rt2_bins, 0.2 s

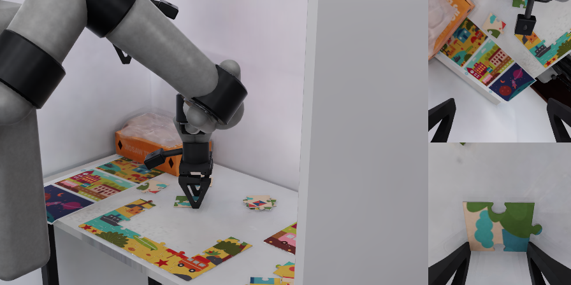R 454 1 12, 0 0 -100, 79 62 0, 55. L 401 145 320, 1 1 -100, -71 -70 -1, 89. Camera -501 -883 619, 71 62 -35, 66 -75 0

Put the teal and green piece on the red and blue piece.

0 133 121 138 129 128 128 112 128 128 128 128 128 128 2
